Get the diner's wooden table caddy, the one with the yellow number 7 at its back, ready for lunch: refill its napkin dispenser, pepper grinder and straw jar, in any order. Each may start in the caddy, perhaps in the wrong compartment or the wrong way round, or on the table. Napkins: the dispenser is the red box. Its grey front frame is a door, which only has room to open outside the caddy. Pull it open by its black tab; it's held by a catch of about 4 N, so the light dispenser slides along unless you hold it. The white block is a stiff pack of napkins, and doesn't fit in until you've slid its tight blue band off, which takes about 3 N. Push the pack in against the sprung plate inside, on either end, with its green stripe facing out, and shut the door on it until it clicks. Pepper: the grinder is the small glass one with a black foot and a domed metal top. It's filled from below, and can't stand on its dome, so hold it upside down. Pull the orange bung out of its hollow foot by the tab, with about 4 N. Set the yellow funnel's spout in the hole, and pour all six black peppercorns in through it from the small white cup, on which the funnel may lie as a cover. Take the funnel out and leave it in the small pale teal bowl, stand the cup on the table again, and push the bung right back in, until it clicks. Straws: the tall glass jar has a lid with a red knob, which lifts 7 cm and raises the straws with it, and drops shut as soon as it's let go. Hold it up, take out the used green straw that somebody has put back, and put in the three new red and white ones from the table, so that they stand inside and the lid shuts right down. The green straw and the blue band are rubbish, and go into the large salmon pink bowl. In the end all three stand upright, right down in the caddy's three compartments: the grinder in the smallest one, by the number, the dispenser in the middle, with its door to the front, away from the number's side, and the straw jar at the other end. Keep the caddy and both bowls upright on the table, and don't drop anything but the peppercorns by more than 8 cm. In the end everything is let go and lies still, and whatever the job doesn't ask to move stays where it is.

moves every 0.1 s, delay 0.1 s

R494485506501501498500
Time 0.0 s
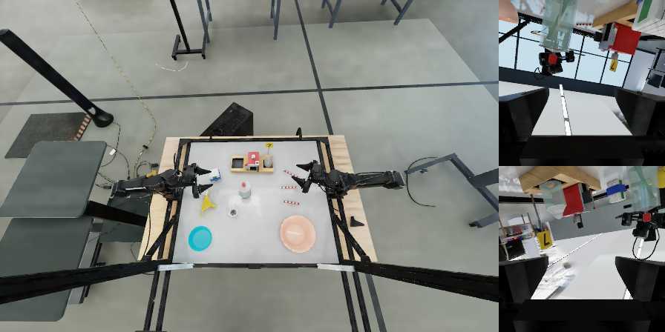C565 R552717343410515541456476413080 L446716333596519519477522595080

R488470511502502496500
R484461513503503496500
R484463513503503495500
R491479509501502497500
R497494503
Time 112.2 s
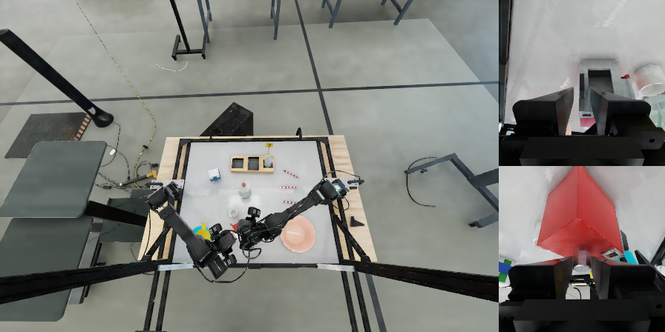C565 R484732274441579515477501403020 L473738258545586524453500588019

hold
hold
L501502501500499500506
L503505502500497500506
L506510503
L507512503
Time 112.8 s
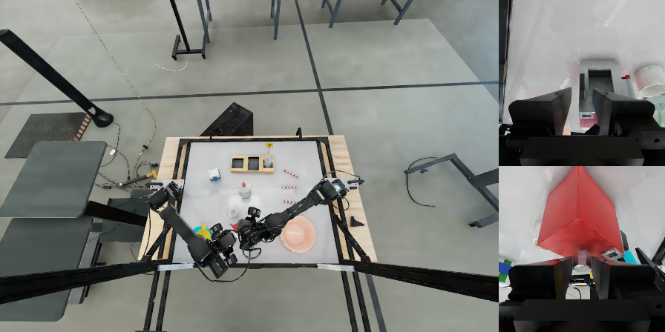C565 R484732274441579515477501403020 L474739259544586524452500588024

L507513504
L504508503
L502505502
L502504501
L501503501500500500476
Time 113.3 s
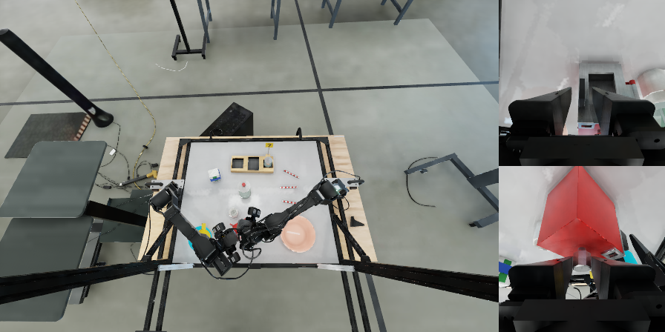C565 R484732274441579515477501403020 L476743260544586524451501587024

L500501501500500500476
L499501501500500501488
L500500500500500500494
L501499500500500500494
L500500500500500500494
L498500499500503500494
L496500499500506500494
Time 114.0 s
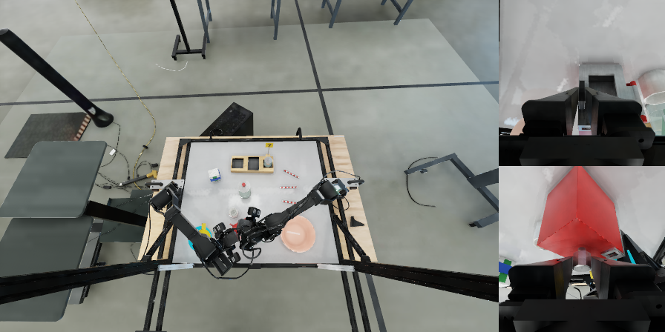C565 R484732274441579515476500403020 L476743260544586524451500587007

L494500499501509500494
L493500498501511500494
L490501498500516500494
L488501498500519500494
L488501499501520499494
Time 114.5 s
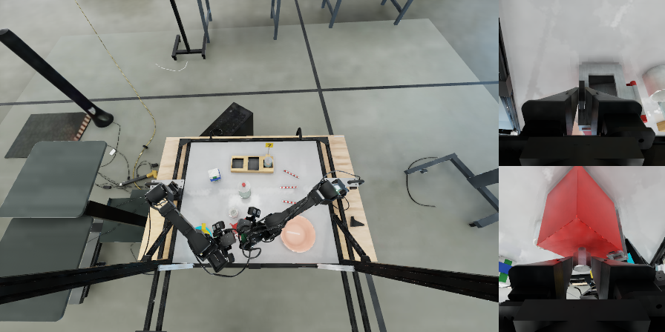C565 R483732274440579515476500403020 L473743259548586515470500595007

L488500500501519499494
L487501501500519500494
L487500501500519500494
L487501502501520500494
L488501503501520500494
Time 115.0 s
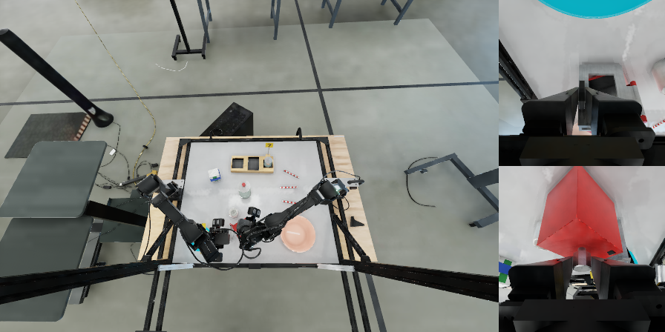C565 R483732274441579515476500403020 L466743260550586498504500600007

L488500504500520500494
L488501505500519499494
L489501506501519499494
L489501506501520500494
L489500507501520500494
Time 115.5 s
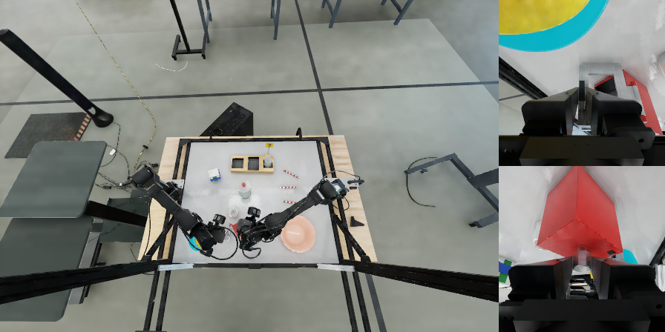C565 R483732274441579515476500403020 L460743262547586481537500593007

L489501508500520500494
L490501509500519500494
L491500510500519500494
L491501510501519500494
L492501510501520499494
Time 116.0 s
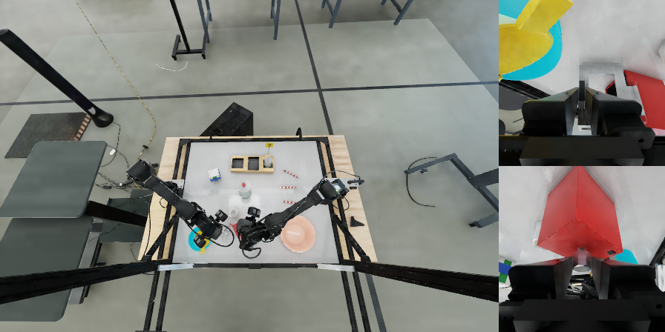C565 R483732274441579515476500403020 L455743266537586466566501575007

L493501511501520500494
L493501512501520500494
L494501512500520500494
L494501512500520500494
L495501512501520500494
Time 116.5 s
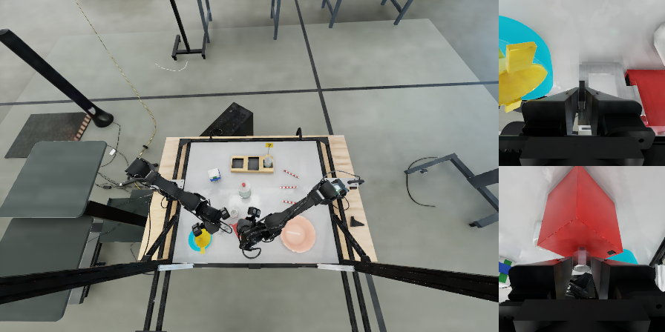C565 R483732274440579515476500403020 L452743272523586455588501548007

L496500512501519500494
L497501512501519500494
L498501513501520500494
L499501513500520500494
L500501513500520501494
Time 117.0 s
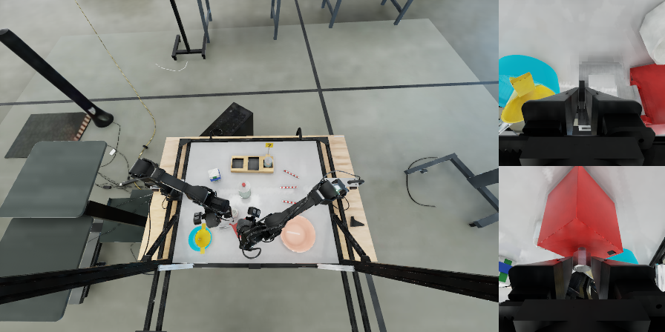C565 R483732274440579515476500403020 L451743278507586450599501516007

L501500512501520500494
L502500512501520500494
R499500501500500500524 L500501507500512500516
R500499500500500500524 L500500503500504500516
R500500499500500500520 L498501500500500501513
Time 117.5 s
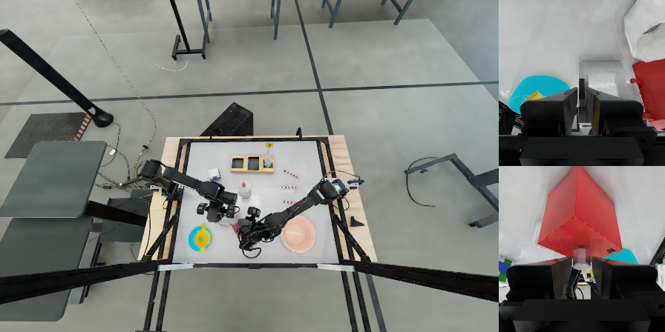C565 R483732274440579515476500403031 L452743283492586449599501488015

hold
hold
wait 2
R500488500 L500487503
R500475500 L500474506
R501481500 L500477505500500500540
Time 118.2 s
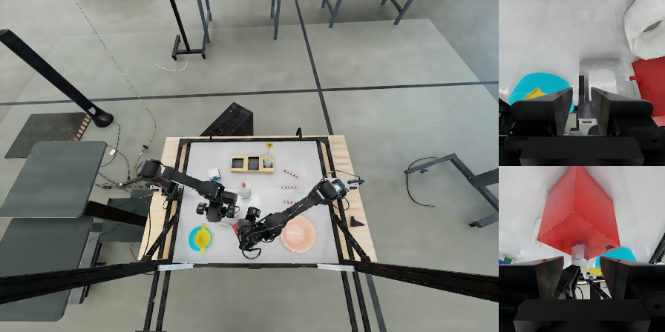C565 R483729274440579515476500403042 L452740284492586449599502488022

R501492500 L500488502500500500540
L501494501500499500540
L501494501500500500524
L501495501500500500512
L500495501
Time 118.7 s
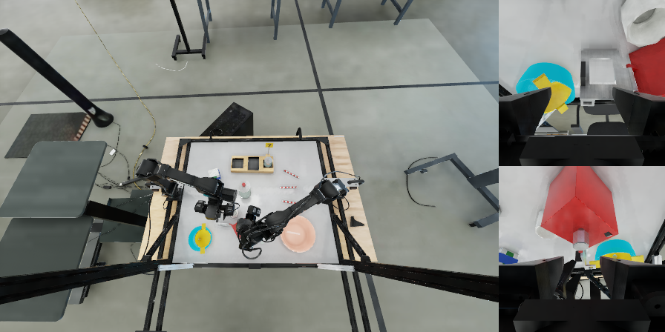C565 R483725274440579515476500403042 L452734285492586449599503489076

L500496501
L501494500
L501494501
L500495501
L500495501
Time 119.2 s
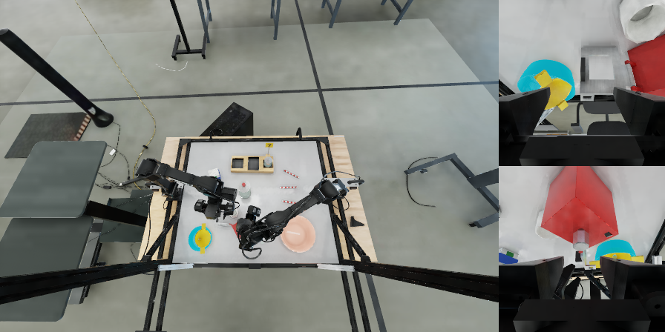C565 R483726274440579515476500403042 L452732285492586449599503489078

L500495501
L500495501
L500496501
hold
hold
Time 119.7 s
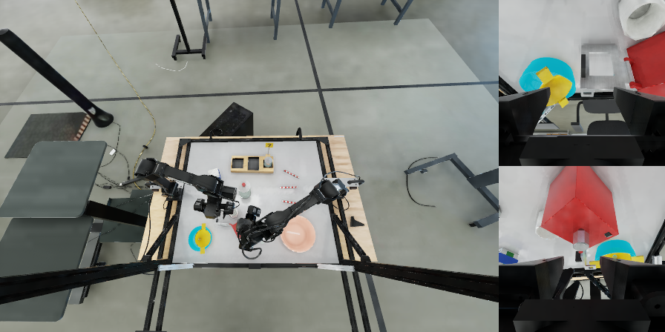C565 R483726274440579515476500403042 L452730286492586449599503489078

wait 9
L500501501501498501500
L500501502502497502500
L500502503502495503500
L500502504503493504500
L500503505503491505500
L500504507504489505500
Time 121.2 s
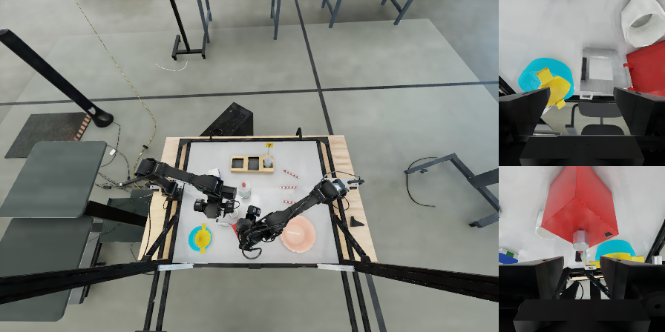C565 R483726274440579515476500403042 L452730287492587451600507496078

L500505508504487506500
L500505509505486507500
L500505509506485507500
L500505510506483508500
L500505511506482508500
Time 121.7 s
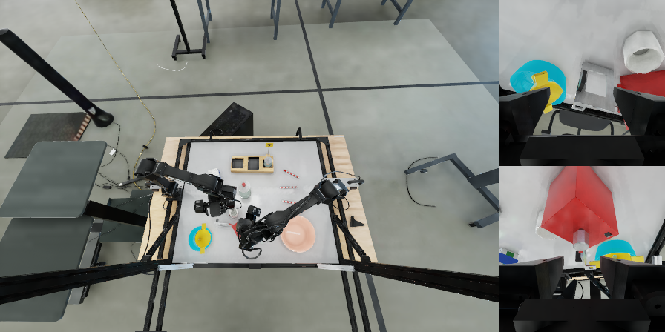C565 R483726274440579515476500403042 L452732291493590457597517520078

L500505511507481508500
L499506512508479508500
L498506513508478508500
L498506514507477508500
L499505514508476508500
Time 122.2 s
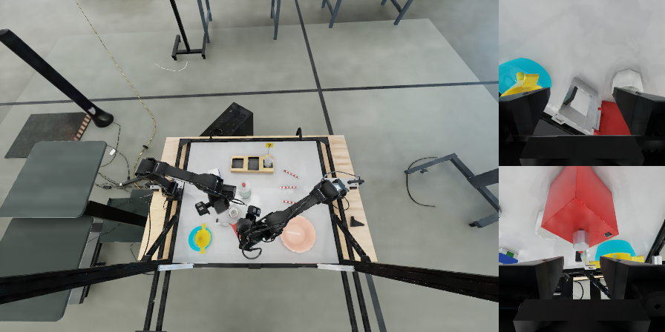C565 R483726274440579515476500403042 L452735296493594468581524554078

L499505515508475508500
L499504515509474507500
L499505516509473506500
L498505517509472506500
L498505517509472506500
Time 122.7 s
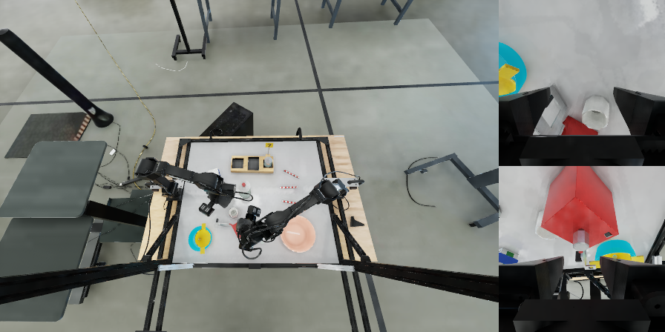C565 R483726274440579515476500403042 L451737304493598480546521586078

L498504516509472505500
L498503517510471504500
L497503517510471503500
L497503517510470502500
L497503517510470502500
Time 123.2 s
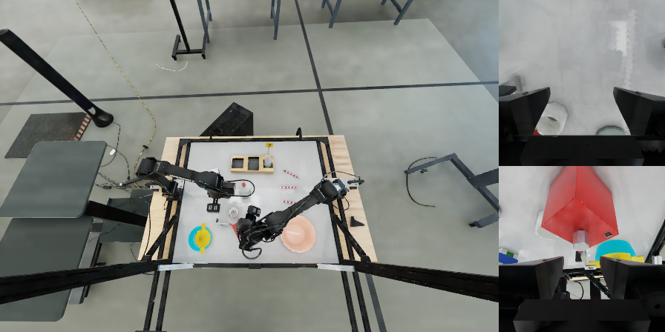C565 R483726274440579515476500403042 L450739312492600494498506600078

L498502517510471501500
L497501517510471500500
L496501518511471500500
L497501517510472499500
L498500516510473497500
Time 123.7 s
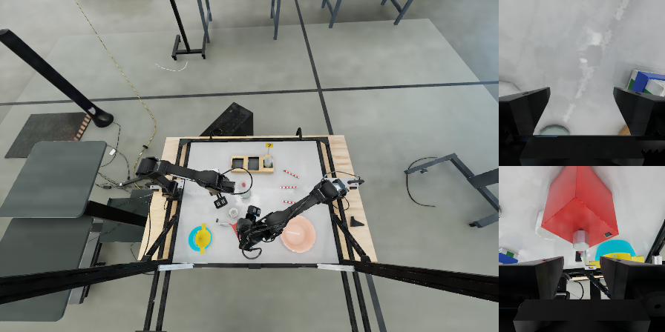C565 R483726274440579515476500403042 L449740320491599509451488586078

L498500516510473496500
L497499516510473496500
L497499515510474496500
L497499515510475495500
L497499514509476495500
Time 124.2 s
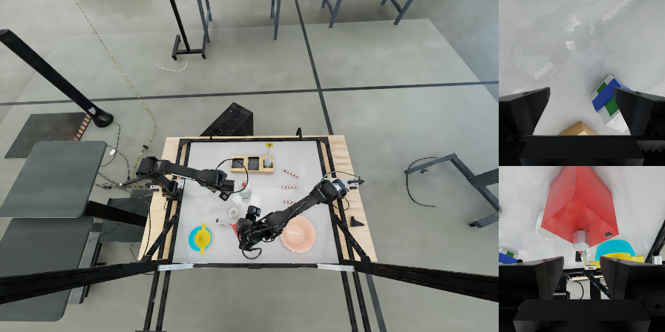C565 R483726274440579515476500403042 L448740328490597523417479552078

L497498514509477495500
L497498513509478494500
L498498512509480494500
L498498512508481494500
L498497511508482494500
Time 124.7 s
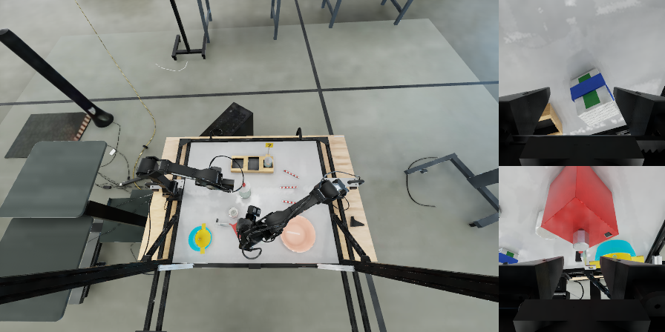C565 R483726274440579515476500403042 L447739335488593535403482515078

L498498511508483494500
L498498510507485494500
L498498509506486494500
L498498508506488495500
L498498507505489495500
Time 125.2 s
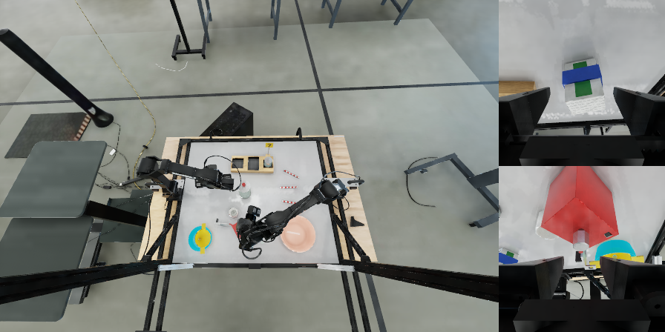C565 R483726274440579515476500403042 L446737340487589544401493485078

L499498506505490496500
L499499505504492497500
L499499504503494497500
L499499503502496498500
L499500502501497498500
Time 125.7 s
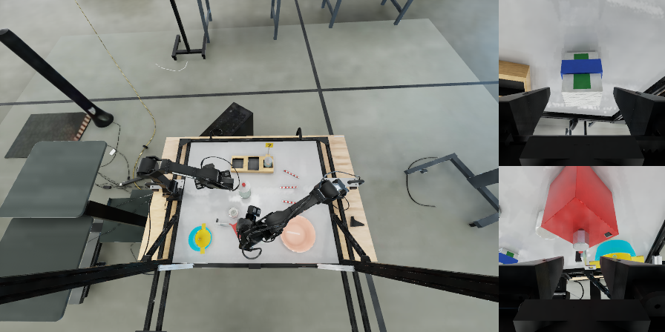C565 R483726274440579515476500403042 L445737342486587547404498474078

hold
hold
hold
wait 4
L500502502
L499505505500501500500
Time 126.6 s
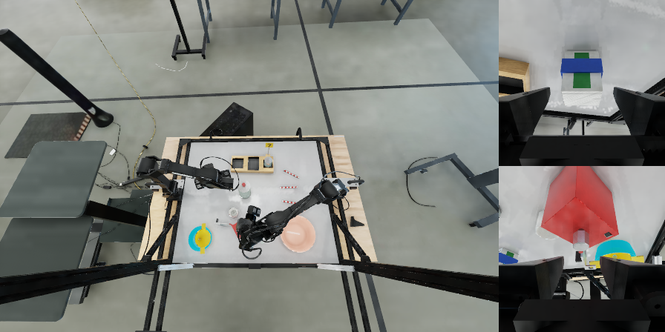C565 R483726274440579515476500403042 L445737342486587548404500472078

L499507505
L499508505
L500508505
L499507504
L499506504
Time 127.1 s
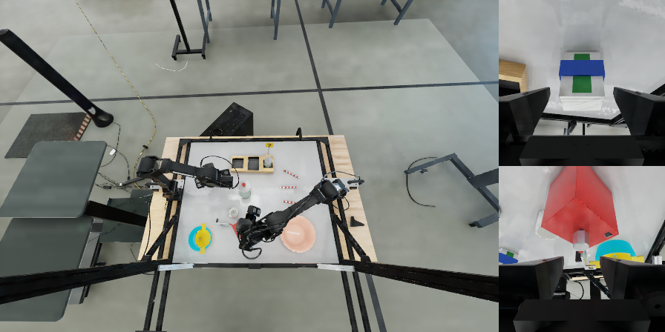C565 R483726274440579515476500403042 L444740345487587547404500472078

L499506504
L500505503
L500504502
L500504502
L500502501501500501460
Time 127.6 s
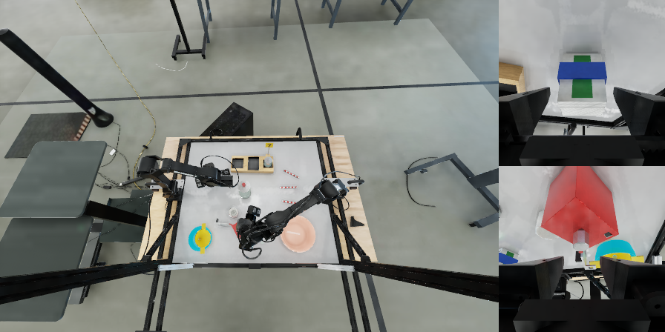C565 R483726274440579515476500403042 L444743346487587547404500472078

L500501501501500501460
L500500500500500500460
L500500500500500500460
L500500500500500500460
L501500500500500500460
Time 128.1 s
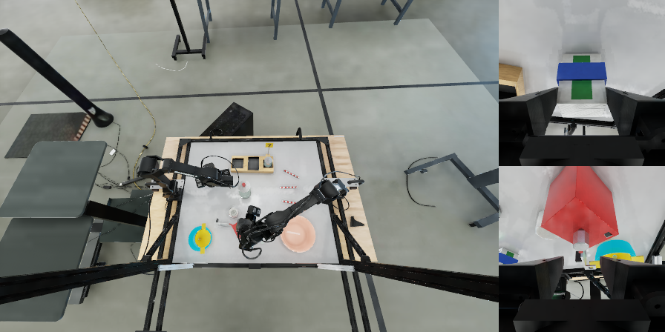C565 R483726274440579515476500403042 L444743346486587548404500472056

L500492496500503500490
L501485492499505500490
L501488494499504500490
L501496498
hold
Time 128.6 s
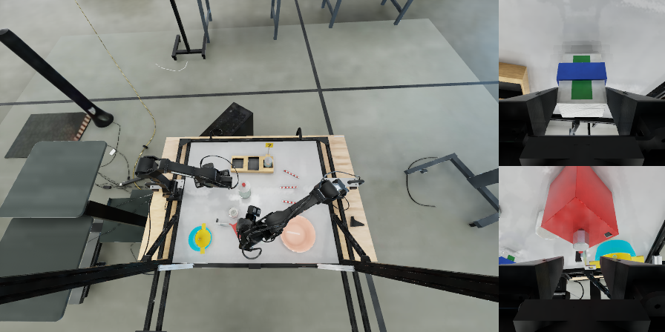C565 R483726274440579515476500403042 L444739344488587548403499477056

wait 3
L503498497500502500490
L510495489499509500490
L519490478498518500490
L526484465498527500490
L530479452498534500490
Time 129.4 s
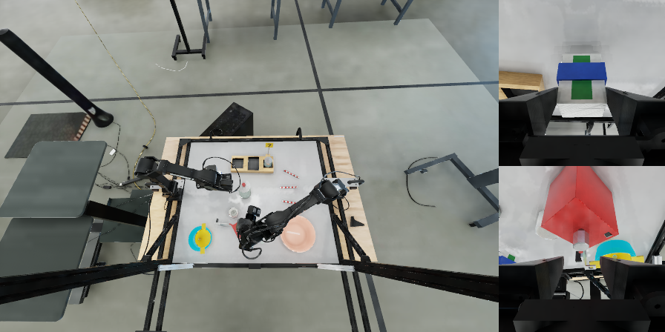C565 R483726274440579515476500403042 L449737338496588547400499494056

L530474441498540500490
L526470431498545500490
L518468423499547499490
L509466419500548499490
L499465418500548498490
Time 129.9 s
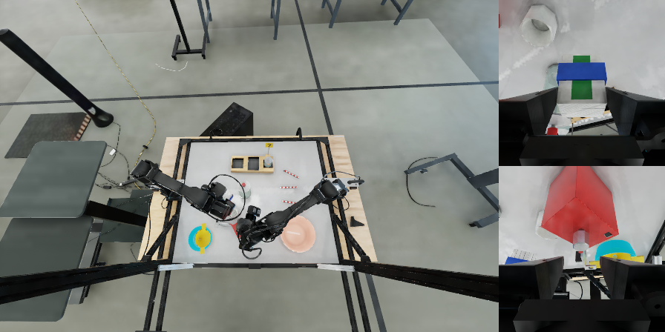C565 R483726274440579515476500403042 L462723305528590534422500563056

L490464421501547497490
L483466427502544497490
L479469437501538497490
L478474449501532497490
L481481464501523497490
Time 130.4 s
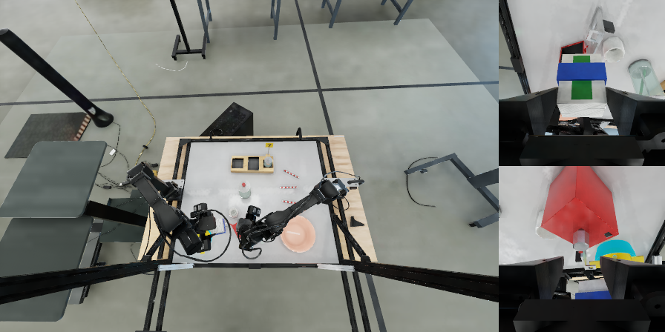C565 R483726274440579515476500403042 L455708269547588505487501599056

L487488479501514498490
L495495492500506499490
L499499498
hold
hold
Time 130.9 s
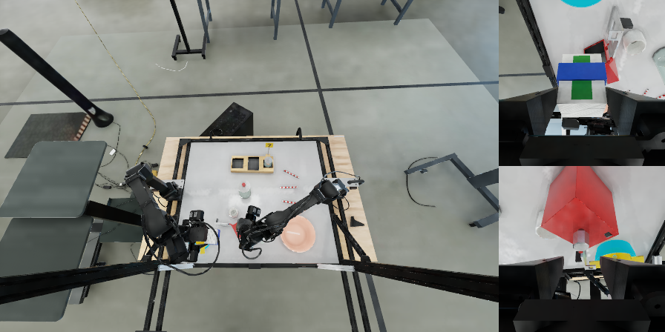C565 R483726274440579515476500403042 L451704261549587497504501600056

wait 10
R490490494501497507500
R481481487502494514500
R477475484503493518500
R477473485503493518500
R477474485503493518500
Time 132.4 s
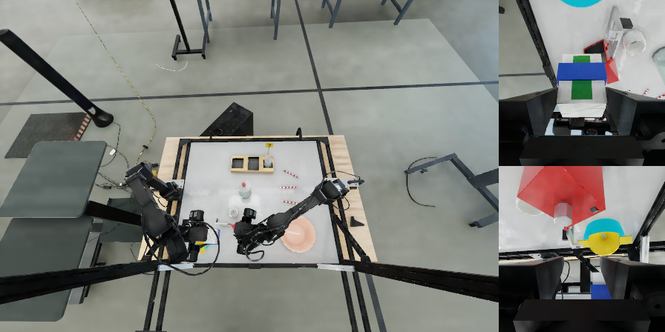C565 R476719269426566511484499401042 L451704261549587497504501600056

R478474485502493518500
R478473484502493518537
R478474484503493517536
R487485491502496510524
R496495497501498503505
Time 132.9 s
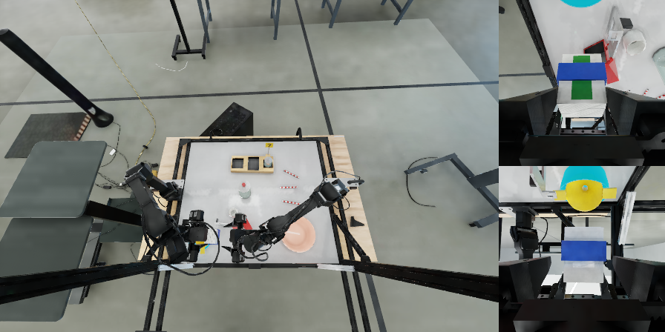C565 R465707261409542503497501400076 L451704261549587497504501600056

hold
hold
hold
hold
R496499500499500500500
R491500500498501499500
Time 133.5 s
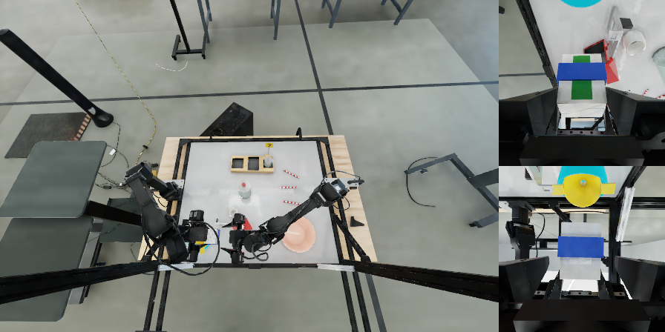C565 R465706261409541502498501400078 L451704261549587497504501600056

R488502500
R487506501
R486506501
R486506500
R486506500
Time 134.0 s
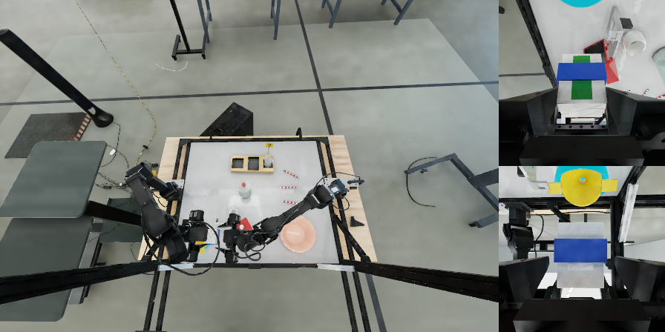C565 R459708261409541503497499400078 L451704261549587497504501600056

R487506500
R491504500
R495502501
R497500500500500501460
R499500499500500500460
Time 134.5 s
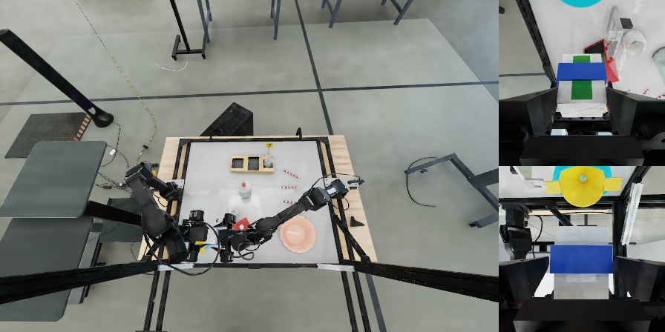C565 R454710261409541503497499400072 L451704261549587497504501600056

R500501499500499500460
R500499500500499500460
R500501500500500500460
R500499500500500500460
L501494500
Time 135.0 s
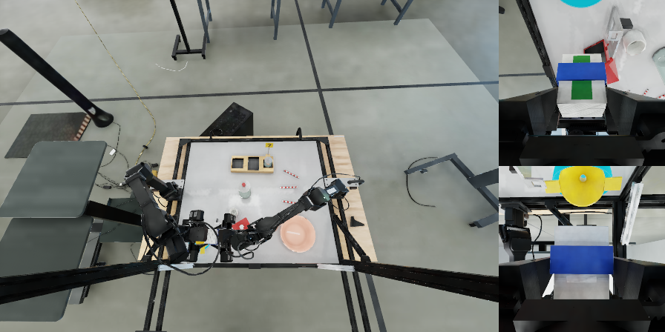C565 R454710261409541502497499400061 L451704261549587497504501600056

L500488501
L500486500
L500487499
R500503500 L500489500
R500503500 L500490500
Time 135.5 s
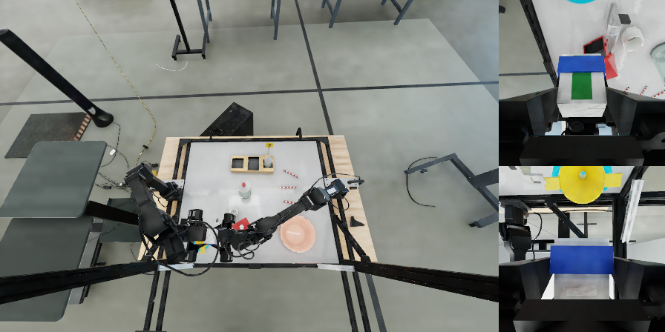C565 R454709261409541502497499400061 L451699261549587497504501600056

L500491500
L501491500
L501492500
L500492500
L500493500
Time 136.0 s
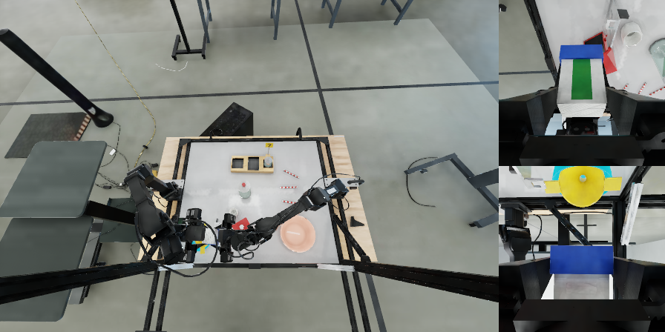C565 R454710261409541502497499400061 L451694261549587497504501600056

L500494500
L500496500
L500497500
L500496500
L500495500
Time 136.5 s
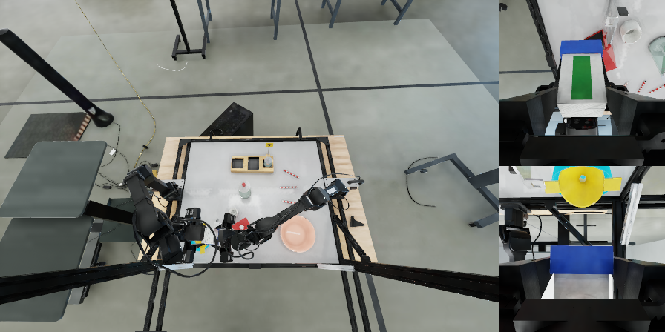C565 R454710261409541502497499400061 L451692261549587497504501600056

L500495500
L500495499
L500496500
L500496500
L500496500
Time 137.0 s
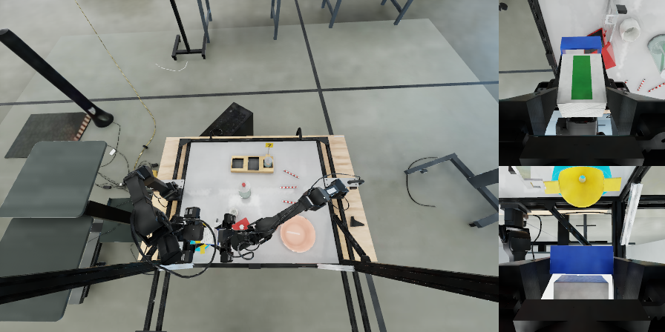C565 R454710261409541502497499400061 L451689261549587497504501600056

L500495500
L500496500
hold
hold
hold
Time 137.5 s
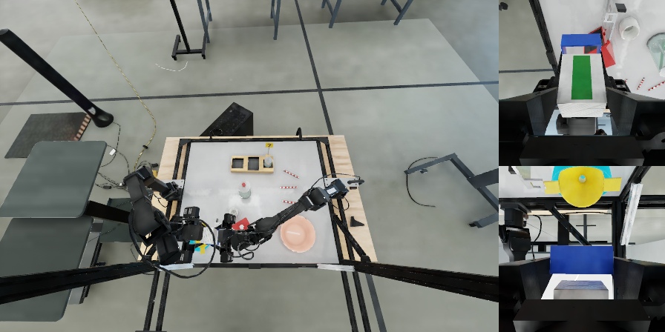C565 R454710261409541502497499400061 L451688261549587497504501600056

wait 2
R504501498501499499490
R513506494501497494490
R527513489502494488490
R543520484503491482490
R559526483504489477490
R573528487505488474490
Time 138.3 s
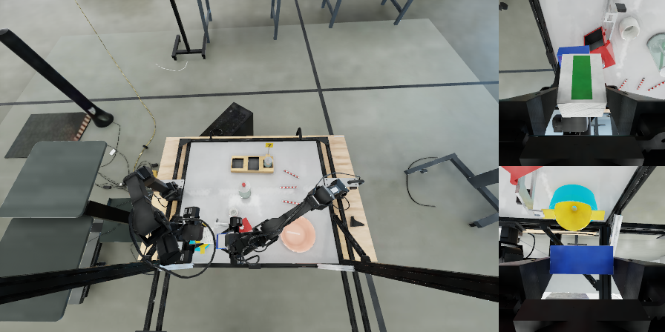C565 R467717256419558496507503400061 L451688261549587497504501600056

R585529493505488471490
R595527500506489469490
R601524508506490468490
R601519516507492469490
R597514520507493471490
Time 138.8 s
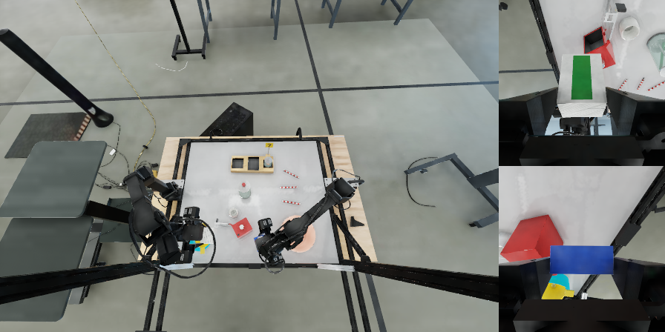C565 R513729257460591492528503404061 L451688261549587497504501600056

R587508524507495474490
R574504524506497478490
R555501520505498484490
R533500512504499491490
R513500505502500497490
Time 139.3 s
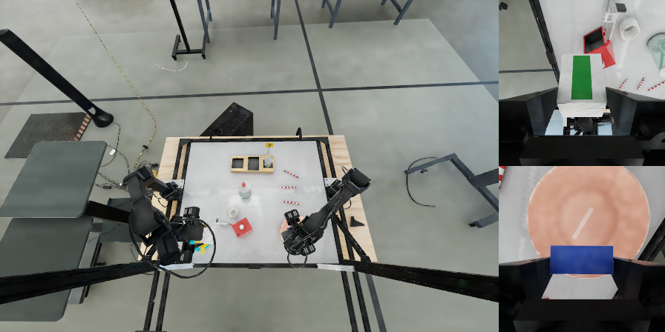C565 R550731267496600501535502406061 L451688261549587497504501600056

R502500501
hold
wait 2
R499506500
R500512500
R500515500
